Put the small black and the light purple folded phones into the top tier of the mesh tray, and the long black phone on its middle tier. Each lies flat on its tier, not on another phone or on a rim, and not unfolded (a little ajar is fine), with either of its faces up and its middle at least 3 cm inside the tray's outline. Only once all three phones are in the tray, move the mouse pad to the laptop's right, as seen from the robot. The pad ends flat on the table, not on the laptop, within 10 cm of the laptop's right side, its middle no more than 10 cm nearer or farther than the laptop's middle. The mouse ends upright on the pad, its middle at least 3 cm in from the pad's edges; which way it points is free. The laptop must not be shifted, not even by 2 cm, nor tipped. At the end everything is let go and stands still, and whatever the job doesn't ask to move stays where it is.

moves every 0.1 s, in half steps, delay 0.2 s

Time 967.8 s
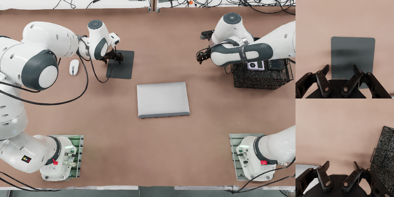C571 R587730391503600502599497513088e628591307 L440753403505600500600495492088e405608321

R529470502499512506500 L499500496
R527470503499512506500
R525472503499512506500
R525472503499512506500
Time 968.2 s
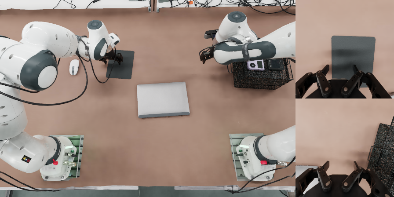C571 R591729391503600500600497509088e629590306 L440753403505600500600495492088e405608321

R521472504499510506500
R515472503499508506500
R511472502501506506500
R507472503501506506500
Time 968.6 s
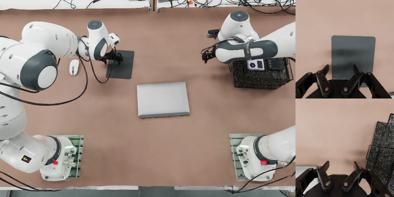C571 R594729391503600499600497507088e630590306 L440753403505600500600495492088e405608321

R507472503501506506500
R505474503501506506500
R507476503501506506500
R504482501
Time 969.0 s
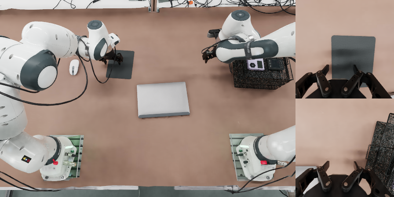C571 R594728391502600499600498506088e630590305 L440753402505600499600495492088e405608321

R502492498
hold
R496504499
R496506501
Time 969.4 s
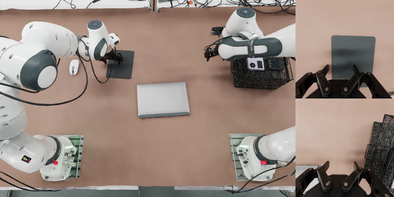C571 R595725391500600500600500504088e631588303 L440753402505600499600495492088e405608321

R495504503
R495504503
R495504503
R495504505
R497504505
R497504505
R497504505
R497504505
R497504505
R499504504
R499502506
R499502506
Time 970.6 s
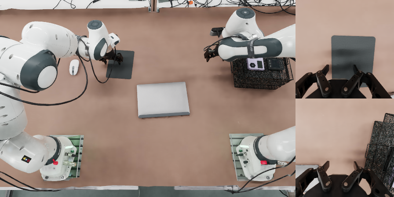C571 R595725391500600499600500504088e631588303 L440753403505600499600495492088e405608321

R499500506
R499500504
hold
hold
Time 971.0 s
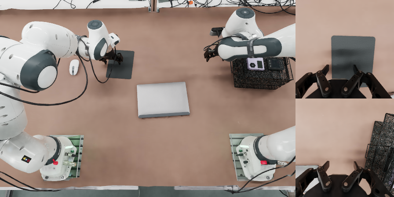C571 R595726391500600499600500504088e631589303 L440753403505600499600495492088e405608321

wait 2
L500504500
L500512500
L500518500
L500524500
L500530500
L500534502
L503532504
L503530505
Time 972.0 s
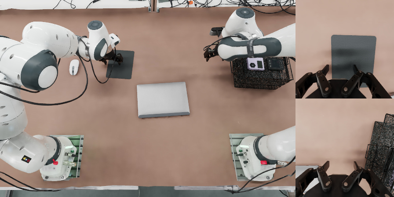C571 R594726392500600499600500504088e631589304 L440754402505600499600495492088e405608321

L506528509
L506528511
L511522512
L513524512
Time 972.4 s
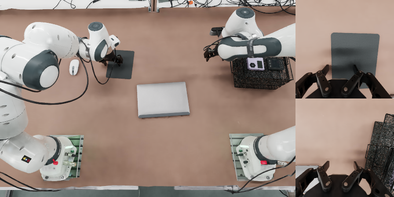C571 R594726392500600499600500504088e631589304 L440756401504600498600495492088e405609322

L518524511
L522526510
L530524506
L533528503
L537526503
L539528500
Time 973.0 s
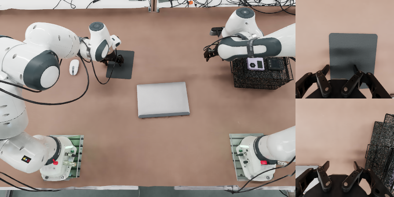C571 R594726392500600499600500504088e631589304 L442756401505600498599495491089e406610322

L539530500502494498500
L539534500502492498500
L538536498502492498500
L540540498502492498500
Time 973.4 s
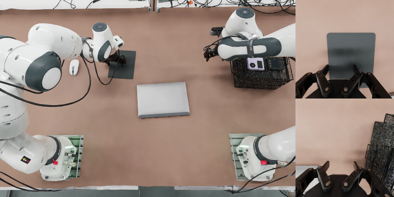C571 R594726392500600499600500504088e631589304 L446756400505600498599495490089e408610321

L542538496502492498500
L542542494502492498500
L542544494502490500500
L542548494502490500500
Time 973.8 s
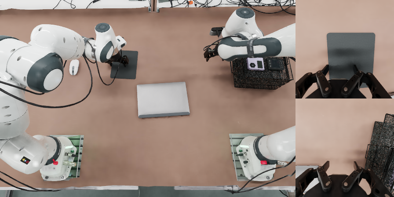C571 R594726392500600499600500504088e631589304 L450755400505600499599494491089e409611321

L542546494500490500500
L542548494500492500500
L540542494500492500500
L537536492500492500500
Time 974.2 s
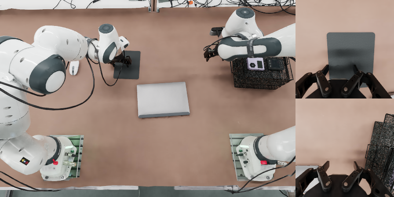C571 R594726392500600499600500504088e631589304 L454755399506600499600494493089e411611321

L537534492500490500500e524526507
L544534493500488500500
L544536493500490500500
L540538496500490500500
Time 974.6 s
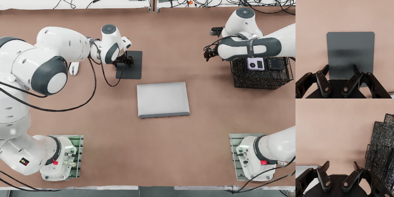C571 R594726392500600499600500504088e631589304 L458755398506600500600494494089e412612320

L536534497498490500500
L536528499498490500500e524528507
L546528503498488500500
L546530505500490500500
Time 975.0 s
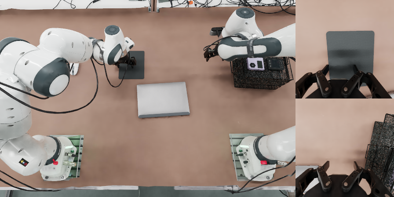C571 R594726392500600499600500504088e631589304 L462755397506600500600494495089e414612320

L540532508500490502500
L535534509500490502500
L524536507500492502500
L522530508500492502500
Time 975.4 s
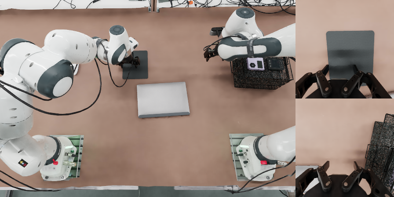C571 R594726392500600499600500504088e631589304 L468755397506600500600494497089e416614320

L524534509500492502500e521534512
L529536510500492502500
L529538510500492502500
L527534511500492502500e523536512
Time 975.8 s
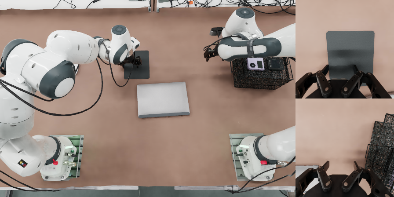C571 R594726391500600499600500504088e631589304 L470755398506600500600494498089e417615320

L531536514500492502500
L525536511500494502500
L514532509500494502500
L507536507500494502500
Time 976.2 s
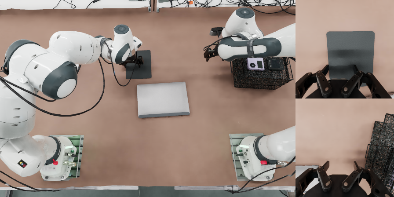C571 R594726391500600499600500504088e631589304 L473755398506600500600494499089e418616320

L503534505500494502500e514526509
L500500500500500500500
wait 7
L500506500
L500516500
L502518502
L506520501
L511522502500498500500
L517522505
L524524505500496500500
L530526508500494502500
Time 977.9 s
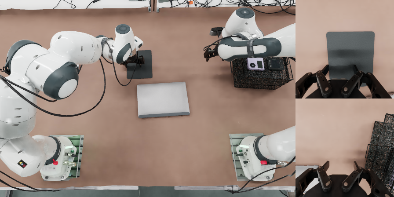C571 R594726391500600499600500504088e631589304 L474755398506600499600494498089e419617320

L533528512500492502500
L535532513500490502500
L534536516500490502500
L532538516500490502500
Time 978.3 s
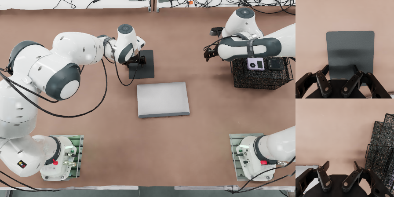C571 R595726391500600499600500504088e631589303 L478755398506600499600494499089e420618320

L532536516500490502500
L531534514502490502500
L531532514502490502500
L531536514503490504500
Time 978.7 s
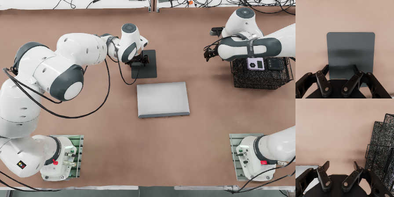C571 R595726391500600499600500504088e631589303 L482755400506600499600494501089e422621320

L531540514501490504500
L532542516500490502500
L532540516500492502500
L531538514500492502500
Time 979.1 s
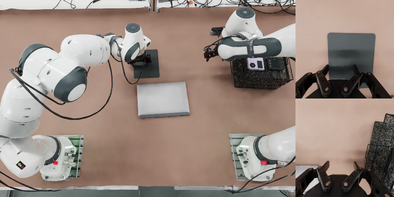C571 R595726391500600499600500504088e631589303 L486755400506600500600494504089e424623320

L531542514500494502500
L533544512502494502500
L533542512502494502500
L533536512502492502500
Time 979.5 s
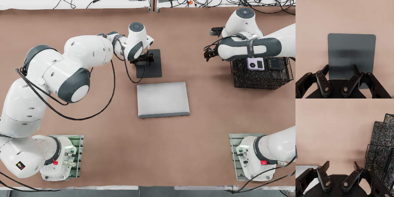C571 R595726391500600499600500504088e631589303 L490755402506600500600494504089e426626321

L531538512500492502500
L531536512500492502500
L529538514502494502500
L531536514502494502500
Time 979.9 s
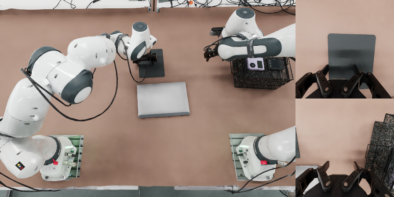C571 R595726391500600499600500504088e631589303 L494755402506600499600494505089e428628321

L531534514502494502500
L529536512502494502500
L529540514502492502500
L529542514503492504500
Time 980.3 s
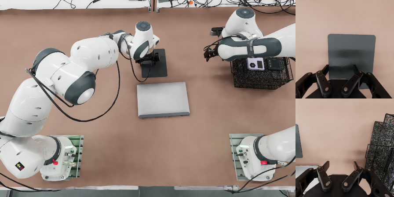C571 R595726391500600499600500504088e631589303 L498755403506600500600494505089e429631321

L529538514501492504500
L529536514503494504500
L529534514502494502500
L529538514502494502500
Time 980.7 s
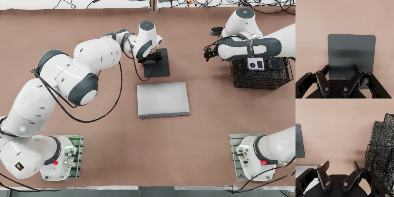C571 R595726391500600499600500504088e631589303 L502755403506600499600494506089e431634321

L528540515502494502500
L530542516502494502500
L530540516502492502500
L529536514503492504500
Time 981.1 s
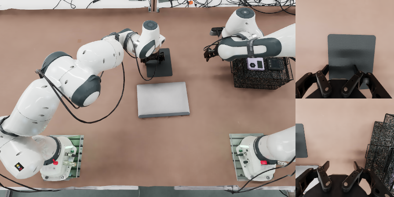C571 R595726391500600499600500504088e631589303 L506755403506600499600494506089e432638321

L529538514503492504500
L529538514505494503500
L522538516504494501500
L518536517504494501500
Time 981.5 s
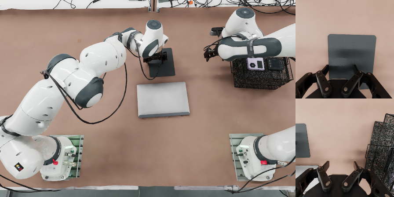C571 R595726391500600499600500504088e631589303 L511755404505600499600495507089e433641322

L515534515505494503500
L513532516503492504500
L515532515503492504500
L518536517505494503500
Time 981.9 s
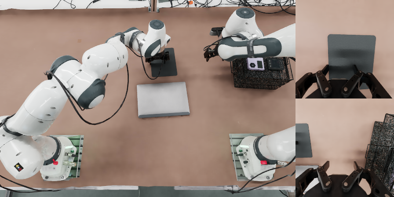C571 R595726391500600499600500504088e631589303 L513755404506600499600494507089e434645322

L516538517504494501500
L511538516504494501500
L503538516505494503500
L499538515505492503500
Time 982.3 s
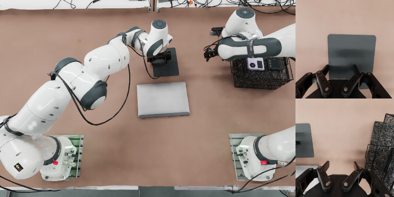C571 R595726391500600499600500504088e631589303 L516755404506600499600494507089e435648322

L497536513505492503500
L500500500500500500500
hold
hold
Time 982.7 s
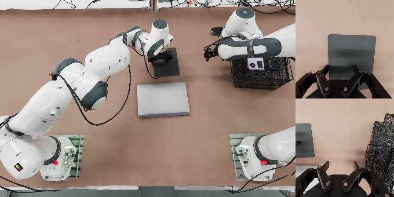C571 R595726391500600499600500504088e631589303 L517755404506600499600494508089e435649322

hold
L495502503
L495502503
L495502503
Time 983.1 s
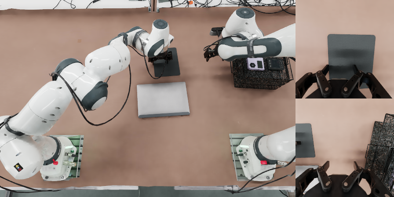C571 R595726391500600499600500504088e631589303 L517755404506600498600494507089e435649322

L495502505
L495502505
L495502505
hold
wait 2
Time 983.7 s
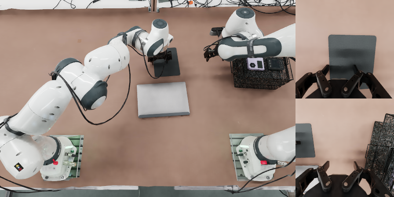C571 R595726391500600499600500504088e631589303 L516755405506600498600494507089e435649323

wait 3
L500480500
L498460500
R484502503 L485434497504498501500
R469504506 L469414496507498503500
R463506508 L459418490507498503500
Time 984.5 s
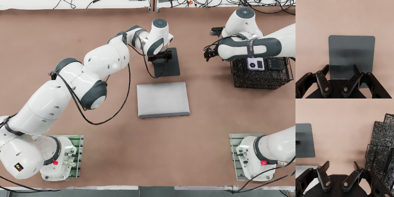C571 R594726391500600499600500503088e630589303 L517752405506600499600494507089e434646322

R448508515 L436428486507498503500
R437512521500498498500 L417442484509500504500
R428516527 L401452483511500504500
R440518525 L415466483509500502500
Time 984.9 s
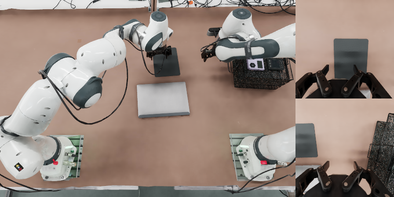C571 R589725391500600501600500503088e629589304 L512741405506600502600494507089e432635320

R434522526497498496500 L408472480509502502500
R426524527 L402478479509504502500
R412524528495498497500 L392480481511504502500
R426522525495498497500 L409484482511504502500
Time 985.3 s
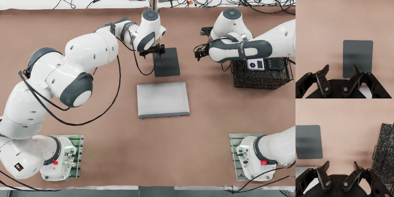C571 R580726393501600502600499504088e626591307 L501736404504600505600495508089e428622317

R424524526495498497500 L405484483511502502500
R420524529 L400486482510502500500
R412524530 L392488483512504500500
R426522525495498497500 L409488484510504500500
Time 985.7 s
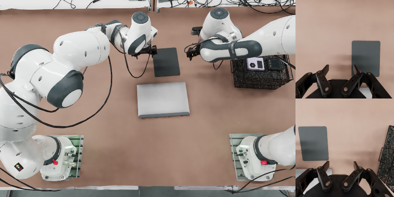C571 R569727395502600502600498504088e622595311 L490735403503600509600496507089e423614313

R424524526495498497500 L405488483510504500500
R420526527495498497500 L403486485510502500500
R410526529 L393486487510502500500
R426524525 L410486488510502500500
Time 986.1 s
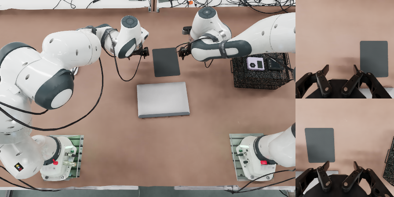C571 R558728397503600502600497505088e617599315 L478735402502599513600497506089e419607310

R422526526497498496500 L407484486510502500500
R420528529497498496500 L403482485510504498500
R412528530497498495500 L395484485512504498500
R426526527 L410484488510502498500
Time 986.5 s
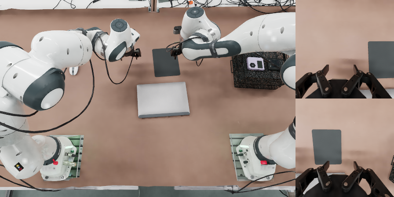C571 R547730399503600502600497506088e612604319 L466735401501599516600498505089e414602308

R424532528 L405482487510502500500
R422538530 L403482487510502500500
R417542531497498496500 L395482487512502500500
R432538528 L414482487510502498500
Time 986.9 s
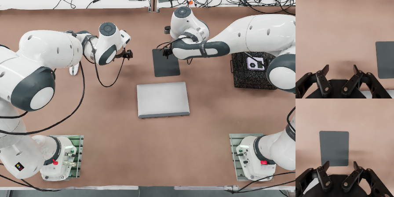C571 R536731401504600501600496507088e606610322 L454735400500598520600499505089e410598305

R432548528 L409482486510502498500
R435556530 L407480484510504498500
R431562530497500495500 L395480487512504498500
R444556526 L412480487510502498500
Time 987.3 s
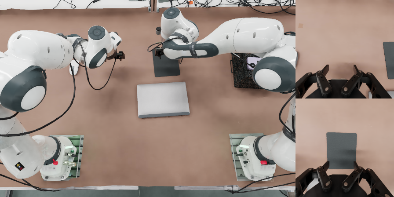C571 R526735402505600501600495508088e600618325 L442735399500597523600499504089e406595303

R454562524 L409480486510502498500
R464566524 L409480484512502498500
R472570522 L399480484512502498500
R479558519 L415480485509502496500
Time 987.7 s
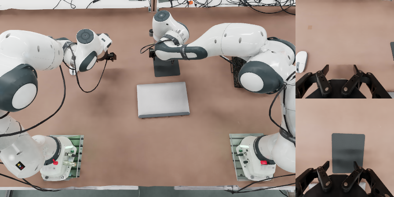C571 R518741404506600501599494508088e595627328 L430734398499596527600500503089e401593302

R487554515 L411478483509502496500
R493548514 L409476486512502498500
R496546511 L399476484514502497500
R498540511 L417478484512502498500
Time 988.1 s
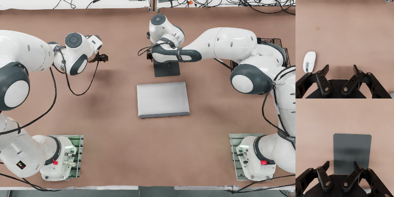C571 R515748405506600501599494508088e592634329 L417734397499595530600500503089e397591301

R498532509 L415480483510502498500
R498524509 L411480483512502498500
R500520508 L401482485512502498500
R500518508 L418482486511502496500
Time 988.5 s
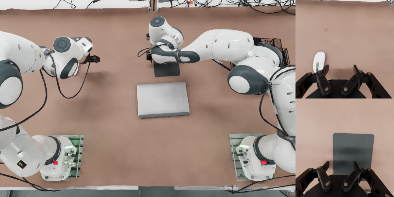C571 R515751405506600500599494508088e592636330 L406734396498594534600501502089e393589300

R502516508 L413486485512502498500
R501514504 L415490485512502498500
R498508502 L413494483512502498500
L428494486509502496500
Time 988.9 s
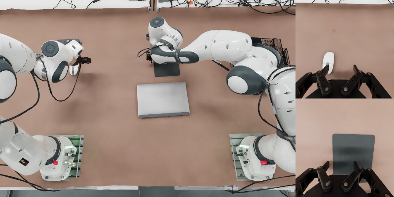C571 R515753406507600500599493508088e591638330 L393735395498593538600501502089e388589301

L437504490510502498500
R500494498 L448510494510502498500
R502496498 L456518495510502498500
R501498496 L462524495508502498500
